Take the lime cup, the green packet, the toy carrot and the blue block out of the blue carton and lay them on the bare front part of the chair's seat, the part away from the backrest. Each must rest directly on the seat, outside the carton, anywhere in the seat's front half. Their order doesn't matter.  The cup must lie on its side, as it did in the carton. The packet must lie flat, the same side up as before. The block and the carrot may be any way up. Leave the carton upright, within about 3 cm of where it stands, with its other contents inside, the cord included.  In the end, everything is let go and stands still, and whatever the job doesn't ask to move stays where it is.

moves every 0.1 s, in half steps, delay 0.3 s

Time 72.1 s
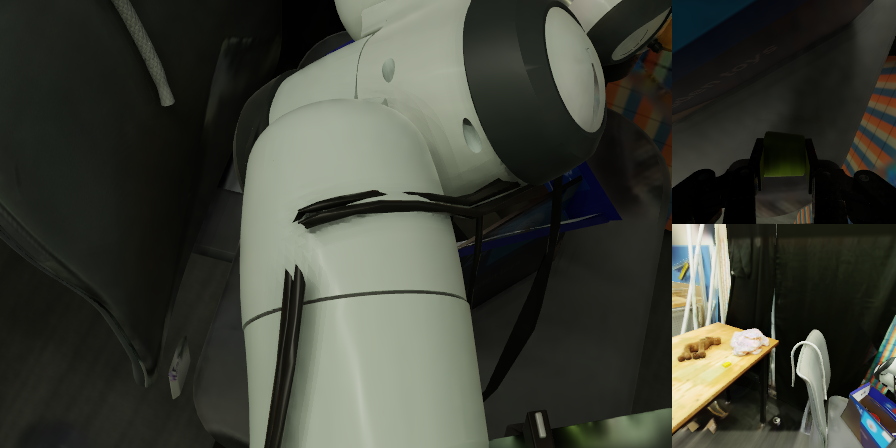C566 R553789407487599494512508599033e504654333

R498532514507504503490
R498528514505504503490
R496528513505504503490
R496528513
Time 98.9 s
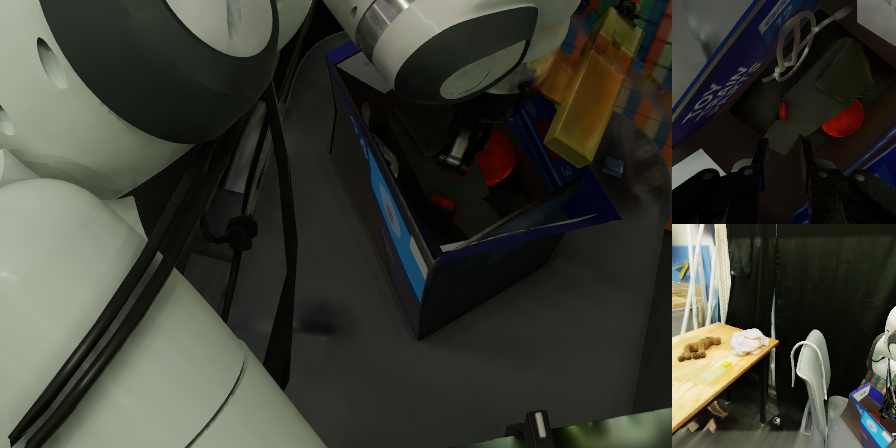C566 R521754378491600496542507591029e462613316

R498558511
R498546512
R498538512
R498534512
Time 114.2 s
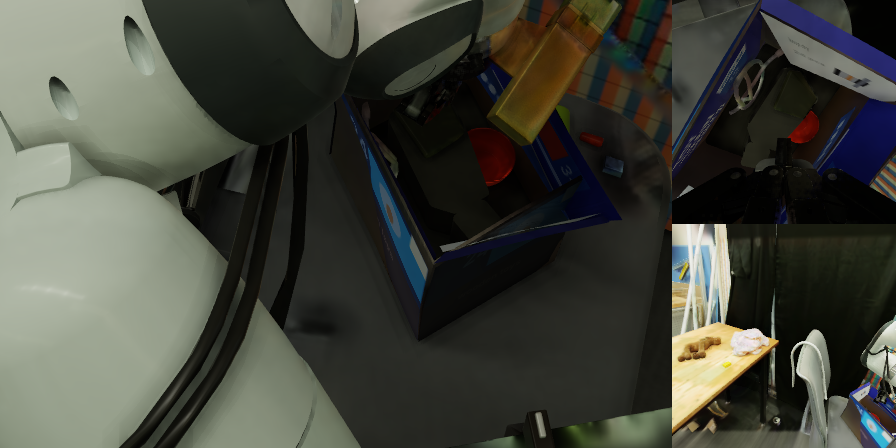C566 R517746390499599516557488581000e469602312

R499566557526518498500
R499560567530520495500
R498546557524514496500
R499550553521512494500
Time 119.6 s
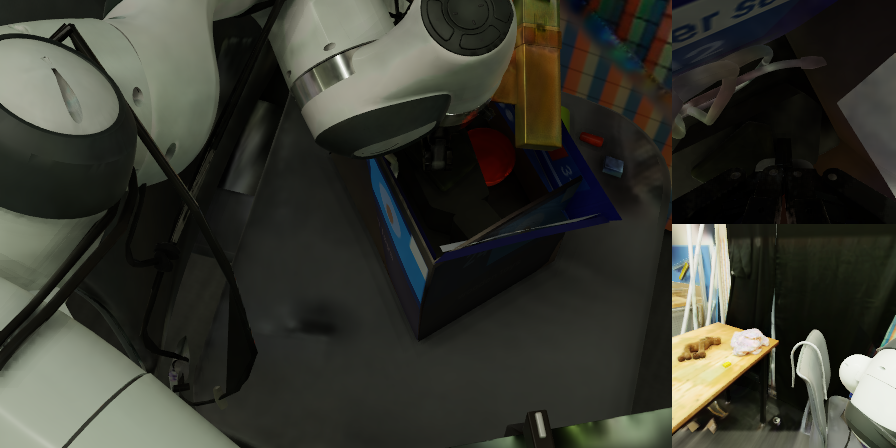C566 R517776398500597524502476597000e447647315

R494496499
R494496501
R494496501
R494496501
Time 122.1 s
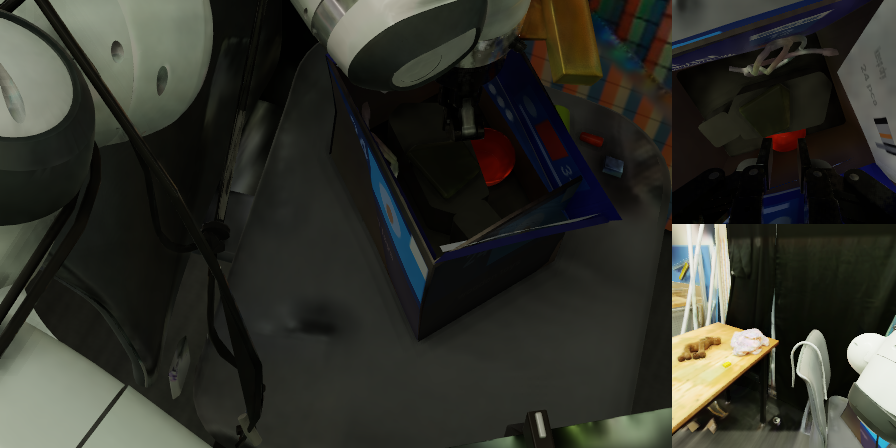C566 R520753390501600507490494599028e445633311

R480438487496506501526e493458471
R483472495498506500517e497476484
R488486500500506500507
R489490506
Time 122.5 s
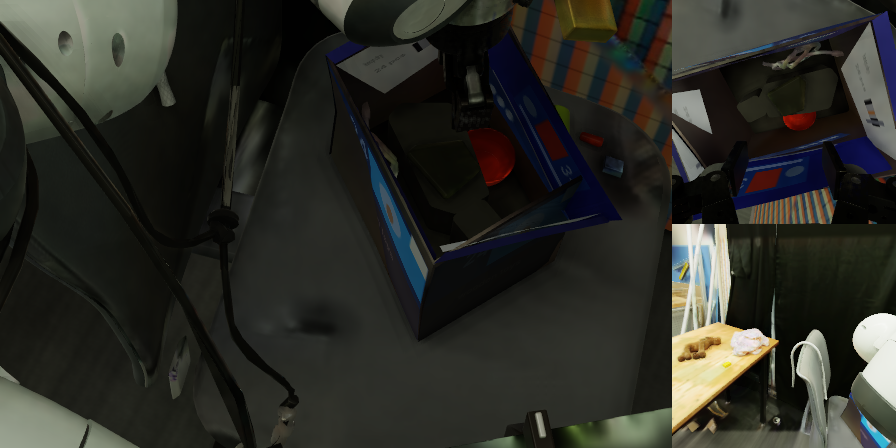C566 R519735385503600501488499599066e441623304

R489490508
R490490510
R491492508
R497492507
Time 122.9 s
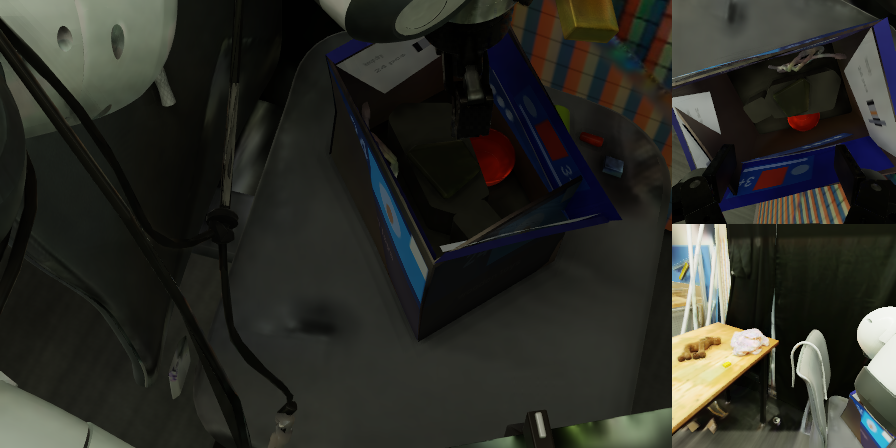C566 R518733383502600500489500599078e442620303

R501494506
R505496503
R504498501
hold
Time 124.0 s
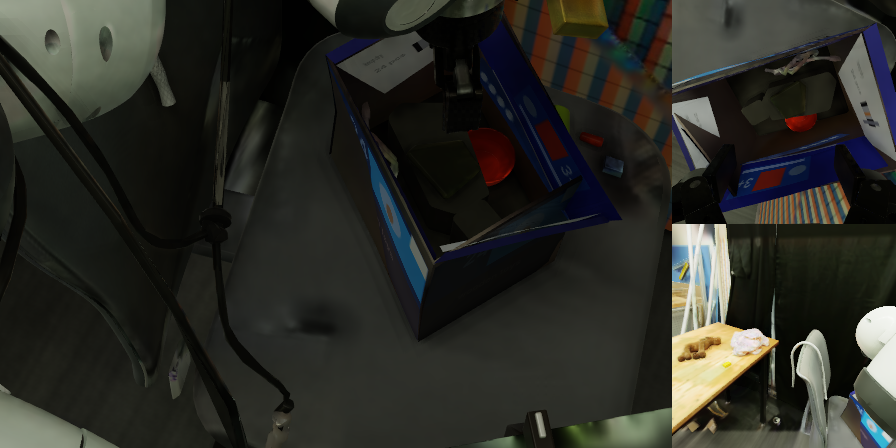C566 R517733384503600501490500600078e441620302

R520606525503486504500e534558555
R518612523502488502500e531564552
R516614522502492502500
R512612520504494501500
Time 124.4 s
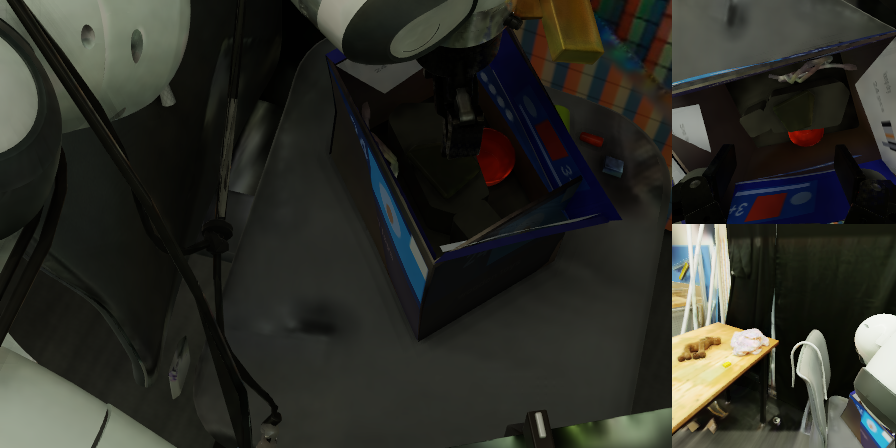C566 R517743383500600498486502599078e444623306

R513606518
R513598516
R515588514
R514578512
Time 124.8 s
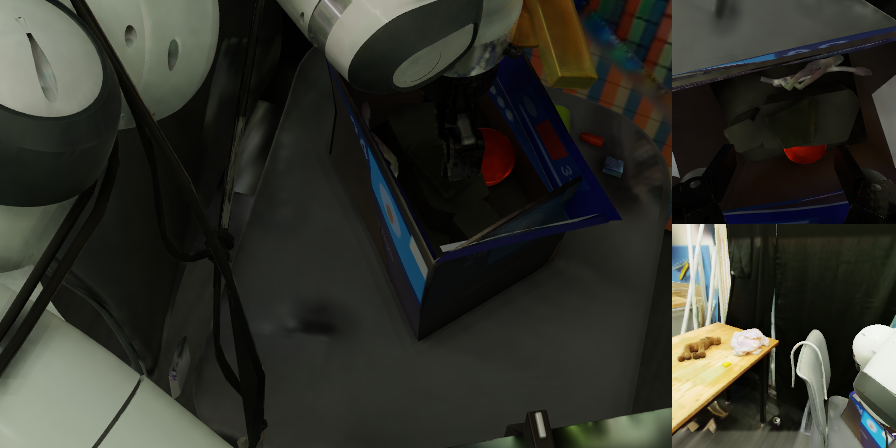C566 R517758385499600498482502598078e448630312

R514566510
R514558508
R513552506
R513550506
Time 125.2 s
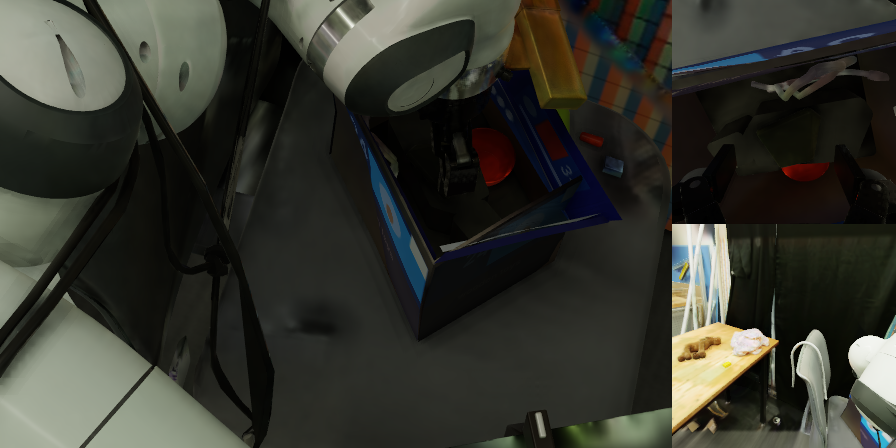C566 R517767385500600498482502598078e449636315

R513548504
R513550504
R512550502
R512544502
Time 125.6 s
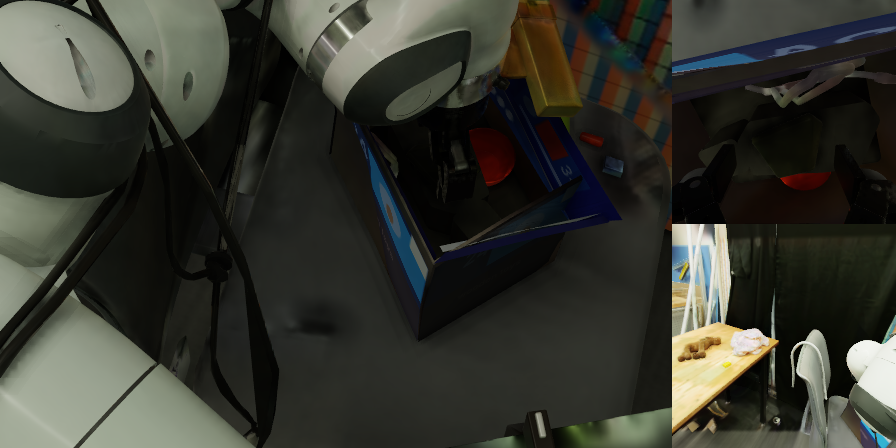C566 R517770386500600498481502598078e449639316

R512538502e515524514
R514532502e514520512
R512530502
R512526500
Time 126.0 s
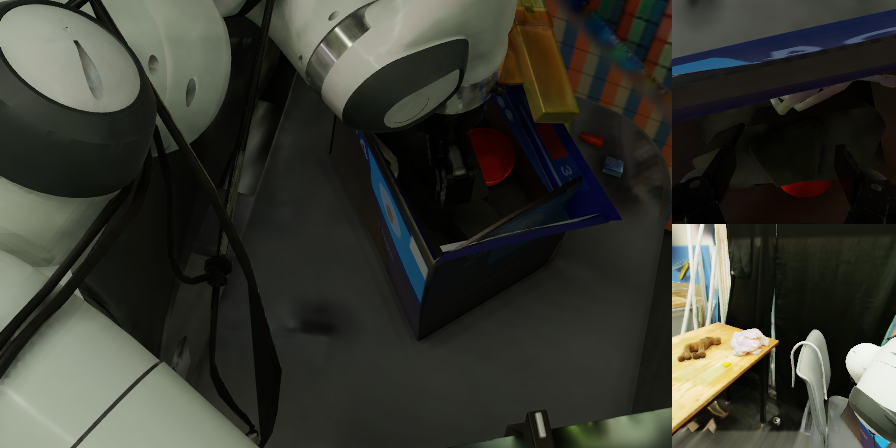C566 R517773386500600498481502598078e450641316

R510526500
R510524500
R508518501
R506512501
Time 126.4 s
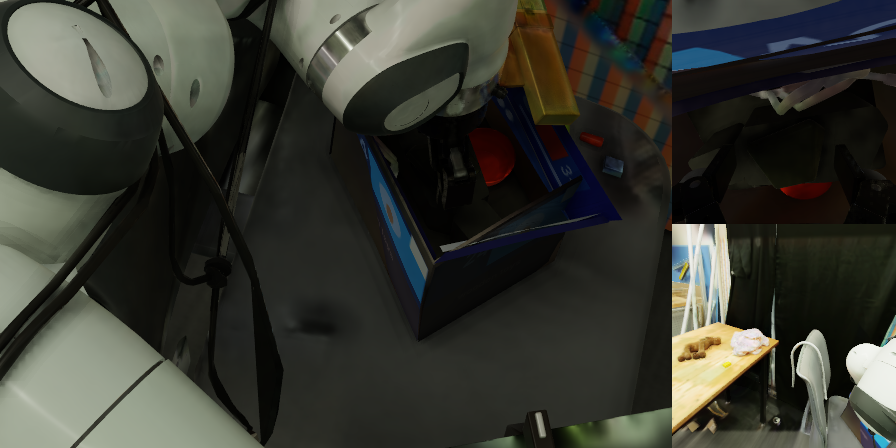C566 R518775386500600499481501598078e450641317

R502504502
hold
hold
R498496500
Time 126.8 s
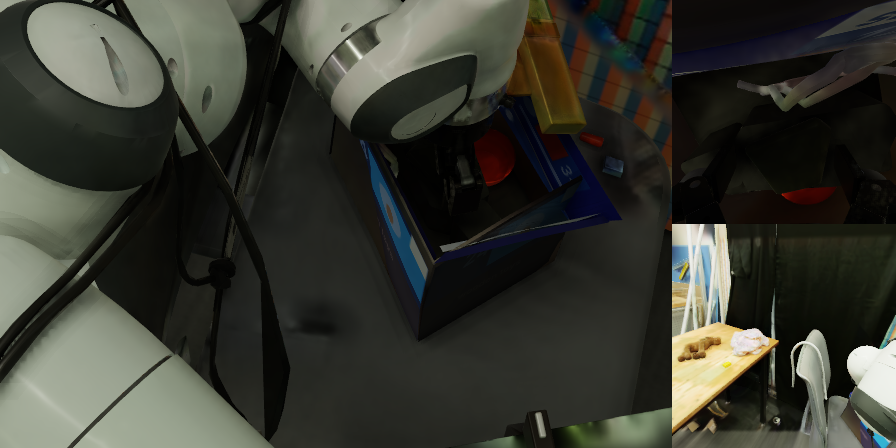C566 R519777386499600500481500598078e451643318

R498496498
R500496498
R500496498
R500496498
R500496498
R500496498
R500496498500502500460
R500496498500502500460
R500496498500502500460
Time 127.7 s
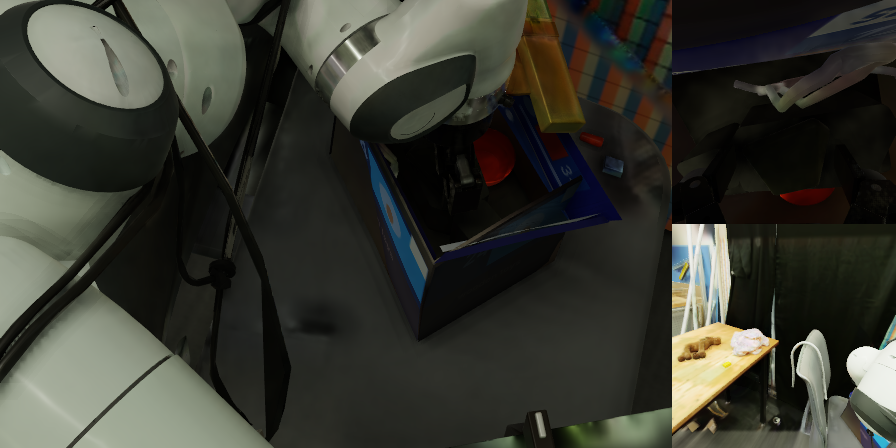C566 R519778386499600500480500598078e451643318

R498496498498502500460
R497498496498502500460
R497498496498502500460
R497498496498500500460
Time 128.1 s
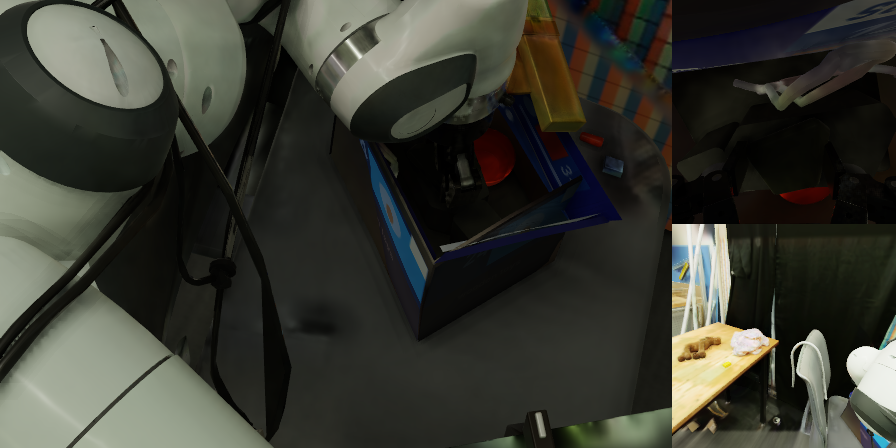C566 R519778387500600500480500598060e451643318

R497498496
R499498496
R499498496
R499498496
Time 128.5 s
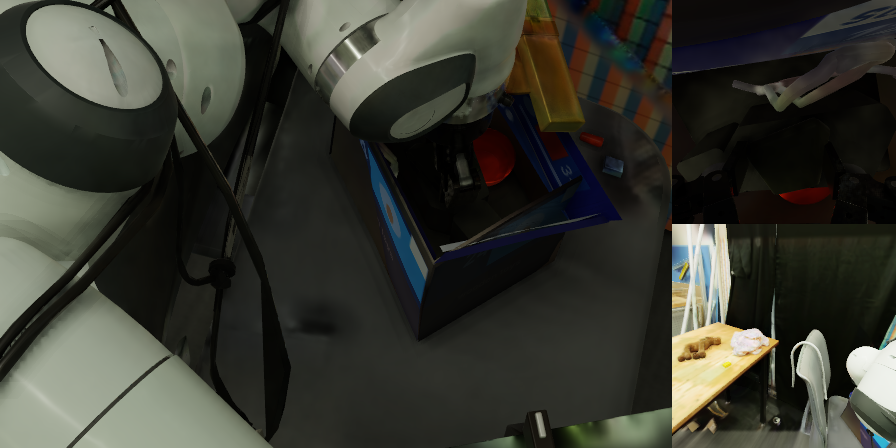C566 R519777387500600500481500598060e451643318

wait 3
R500468498
R500438500
R498394498
R493360497
R493340495501506504490
R495334493501510508490
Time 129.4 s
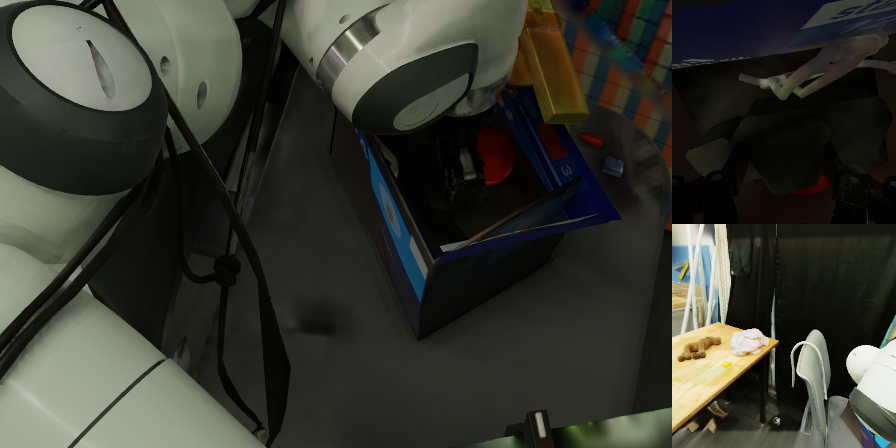C566 R520773387501600499480501598060e450641317

R517346491502518512490e526374475
R539360493502526514490e547384488
R564406493502524514490
R577444497502522514490
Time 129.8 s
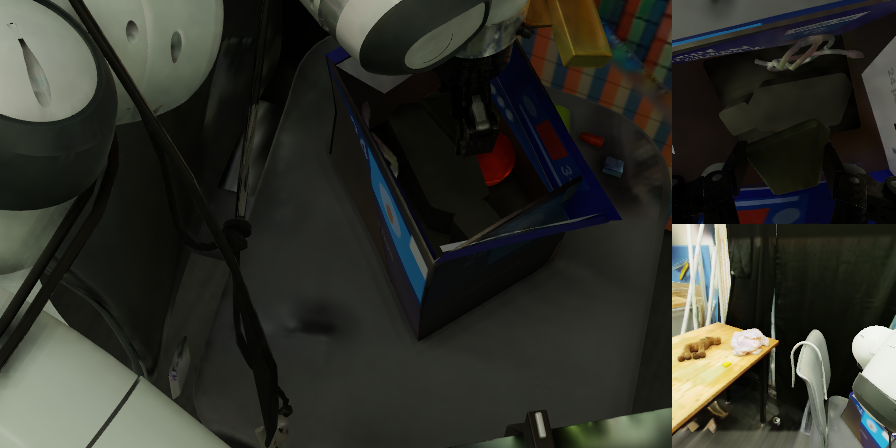C566 R522750387502600498483502598060e448629313

R585476500502518512490
R568492505501512508490
R569498511501510506490e567486535
R572498518501506506490e571490537
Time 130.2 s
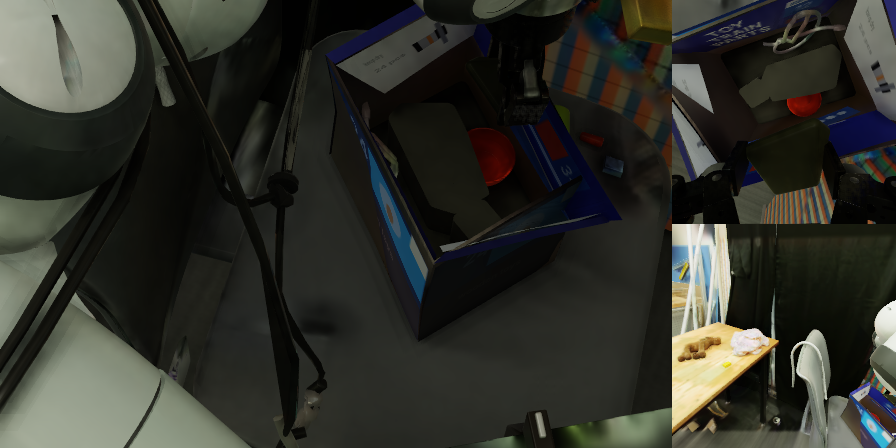C566 R530736385498600499494501600060e453618312

R579498523503508508490
R565498525503506508490
R571500524503506508490
R575504524503506508490
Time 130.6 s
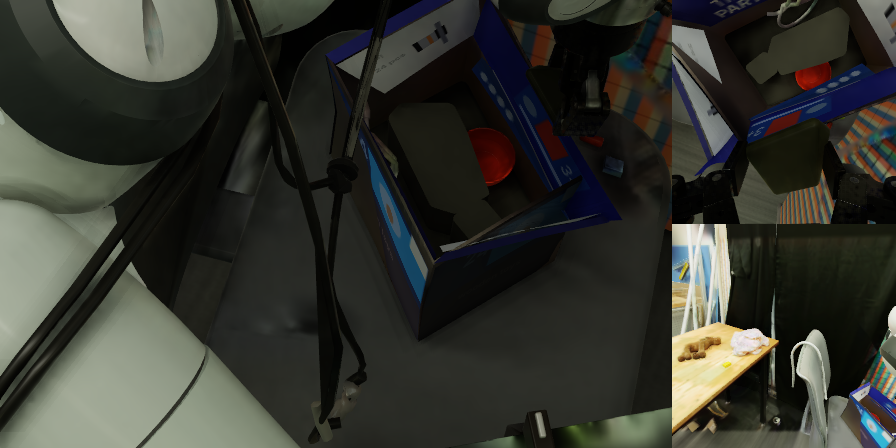C566 R544735382495600498503502600060e461617317

R583508524503508508490e591500533
R571508524503504506490e580500529
R563530524503504506490
R555550525505502505490
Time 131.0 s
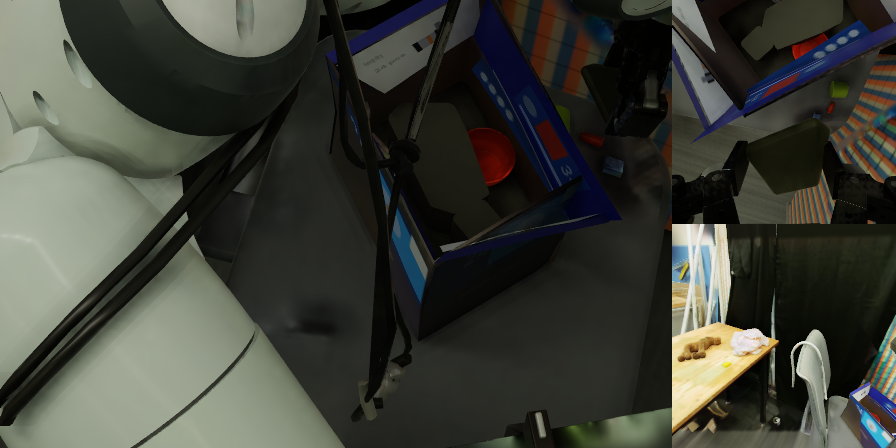C566 R555735381493600499510502599060e470617321

R553568526505502505490
R545560527
R535574529
R523590531506496497490e543552525
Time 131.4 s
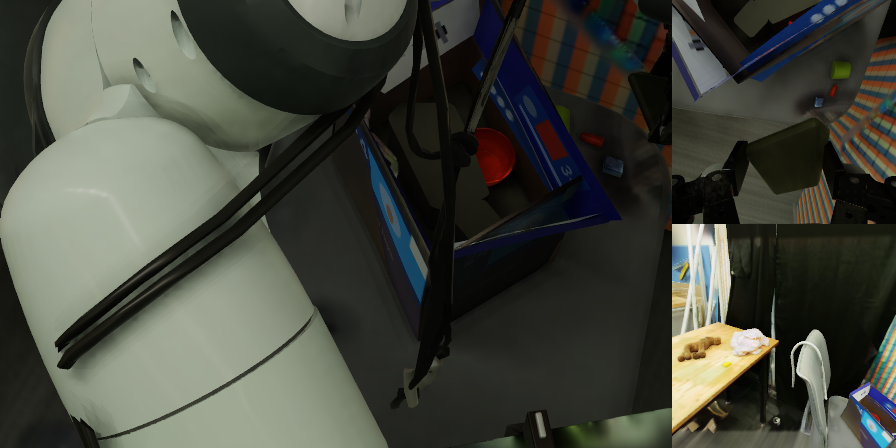C566 R564738380490599499515502599060e480618325

R516606532506494497490e539560526
R513594530505494495490
R517596530508496497490
R517600530508496497490
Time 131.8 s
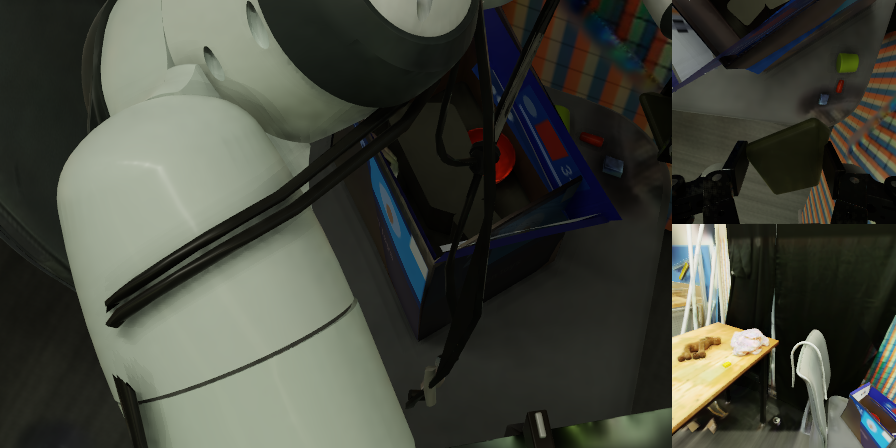C566 R567747380488599498517504599060e486622328

R517608530510496496490
R519594527508496497490
R518598525507496495490e539562516
R517604528508496497490e543566515
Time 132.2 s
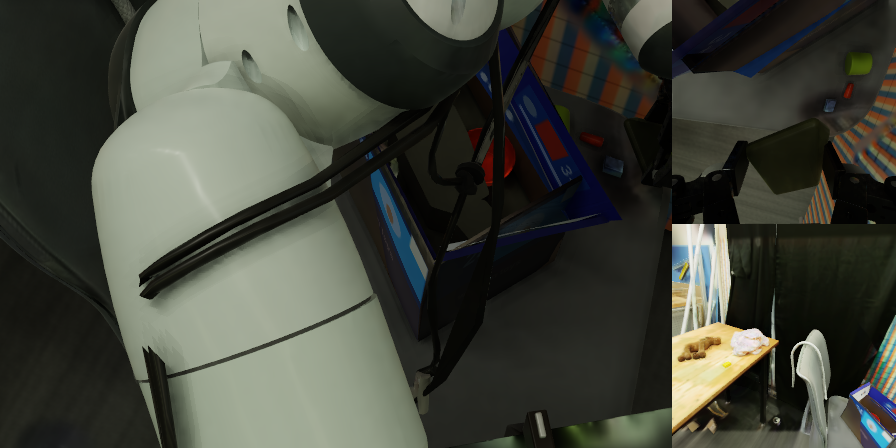C566 R567757380487599498516504599060e488627330

R515612528510496496490
R515594526510496498490
R510598521508496497490
R503596516508498497490
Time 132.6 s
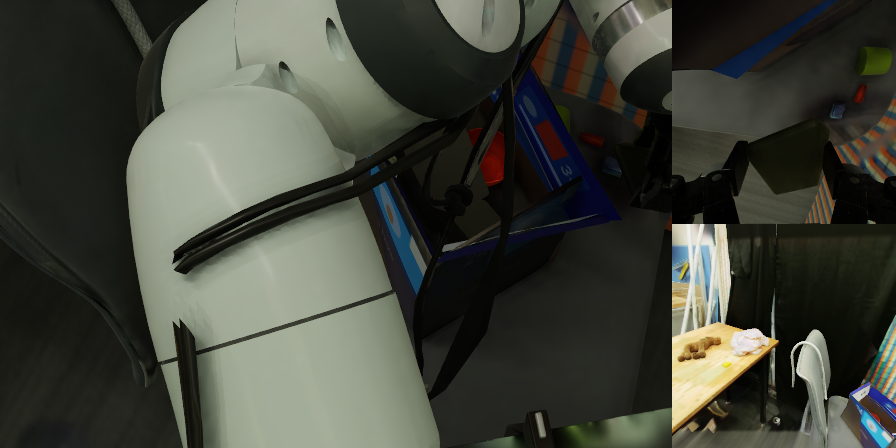C566 R566771380488599497516505599060e491635332

R496594515508498497490
R496590513508498497490
R500574514508498497490e529544503
R505564515510498498490e533536503
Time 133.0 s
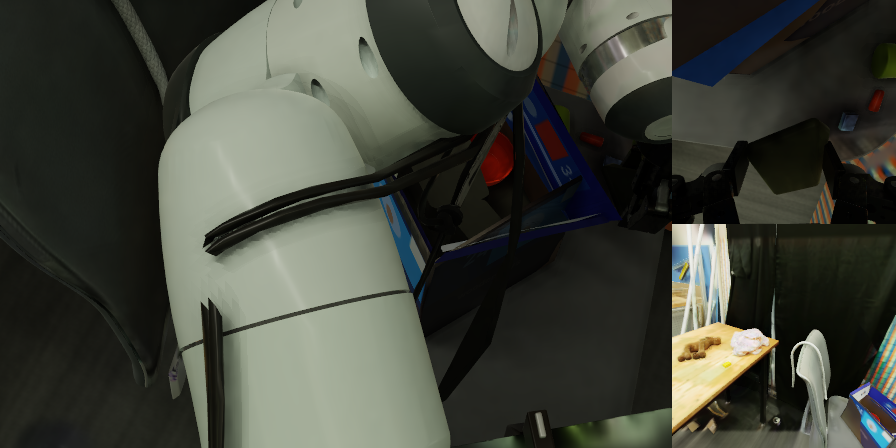C566 R566781380488599497516505599060e494641333

R507554517510498498490
R511548516508498499490
R511544516508498499490
R509544517508498499490
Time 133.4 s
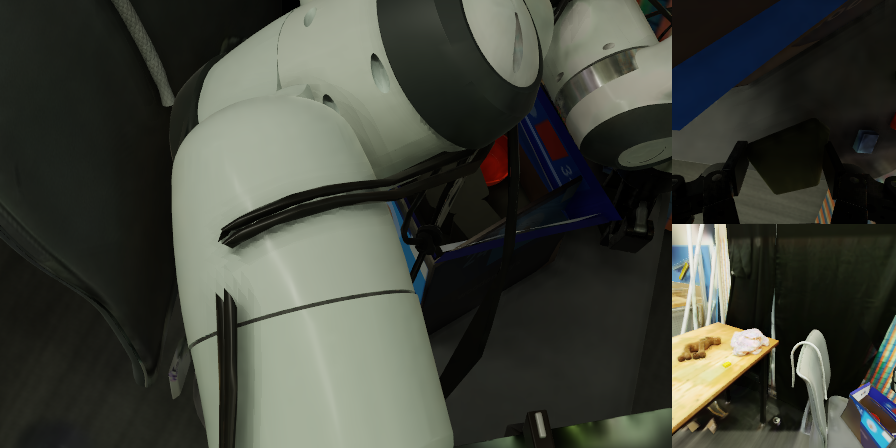C566 R563790379489599497516504599060e495647333

R507544515508498499490
R507544515508498499490e533522501
R507544515508498499490e535522500
R509538515508498499490
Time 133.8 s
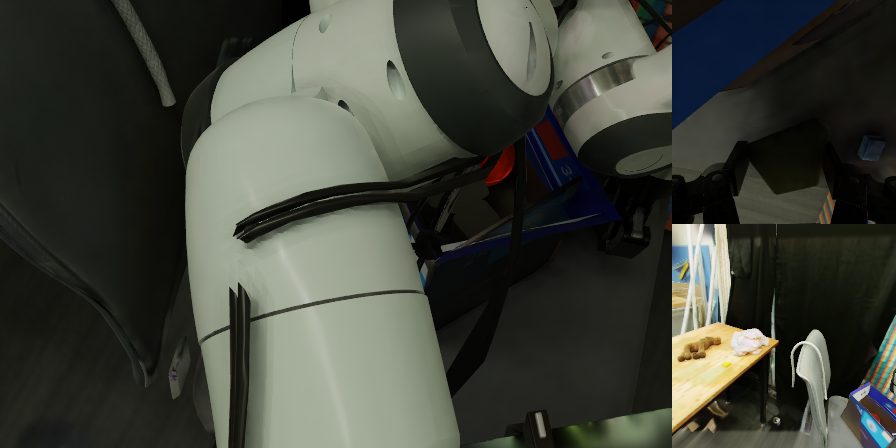C566 R563793378488599497516504599060e496649334

R512530512506496497490
R512524512506496497490
R512522510506496497490
R510522510504496497490
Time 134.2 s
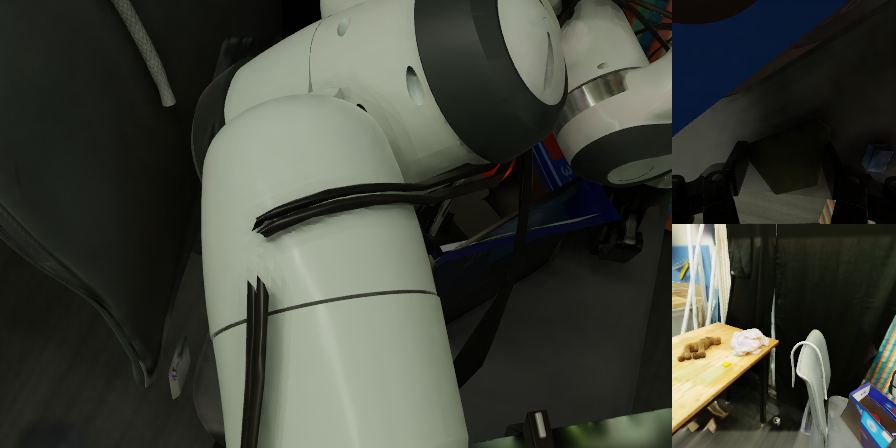C566 R562796379488599499516503599060e498650334

R510522509504496497490
R509520507
R509514505
R507508503
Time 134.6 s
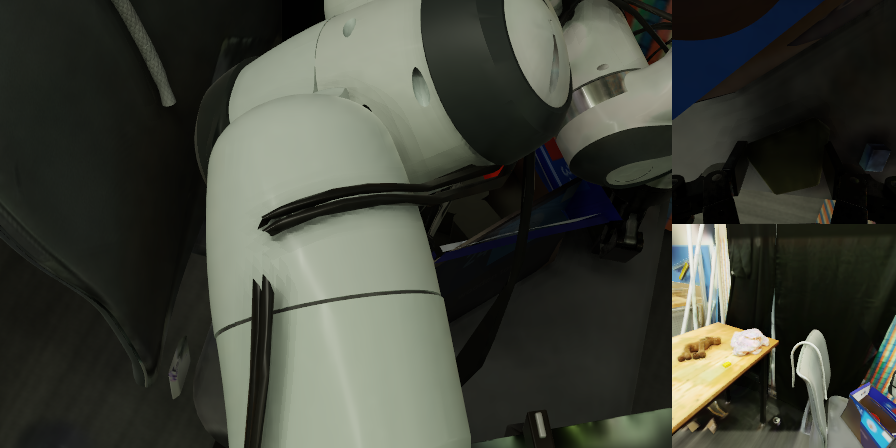C566 R562797380489599500516502599060e499650334

R503502504
hold
hold
hold
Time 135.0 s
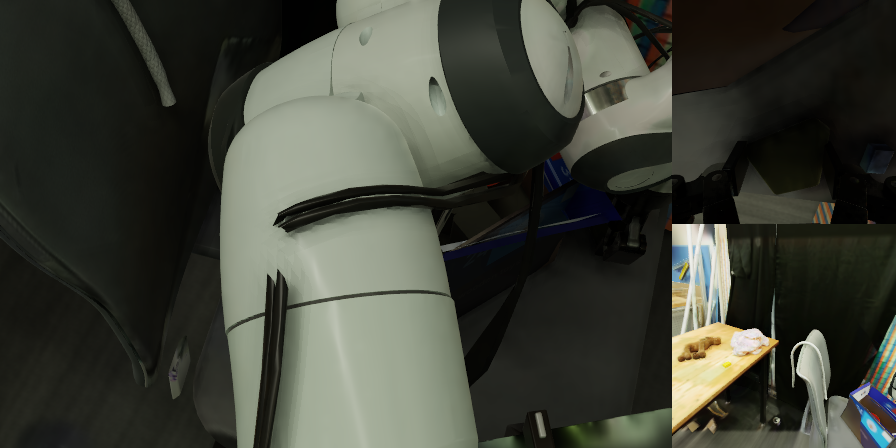C566 R564800380489599501515501599060e500652334

R497498496
R497498496
R497498496
R497498496
R497498496
R497498496
R499498496500500500515
R499498496500500500515
R499498496500500500515
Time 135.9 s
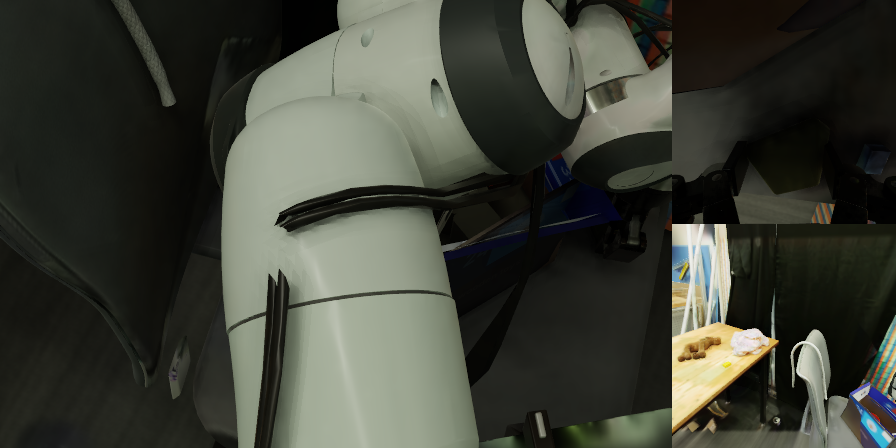C566 R564800381489599501514501599060e500652333

R499498496500500500509
R502468500
R507440503
R520398511
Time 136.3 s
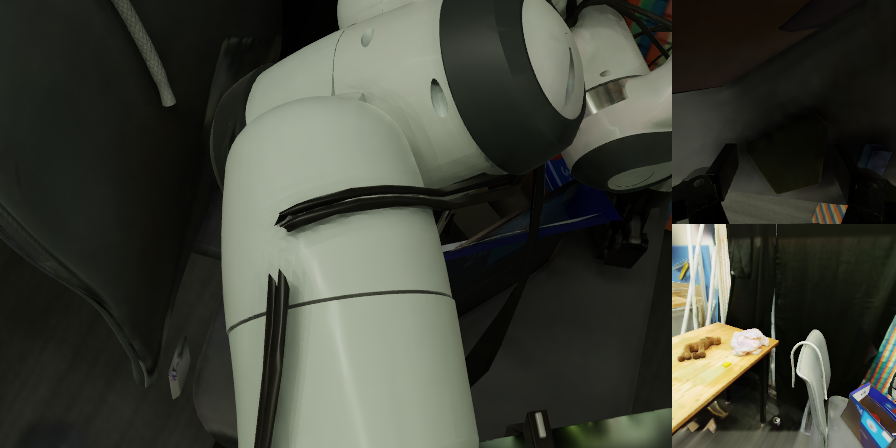C566 R564800380489599501514501599076e500652334

R529368517e503400495
R521346515e500380490
R507336507499504508500
R496334501500506510500
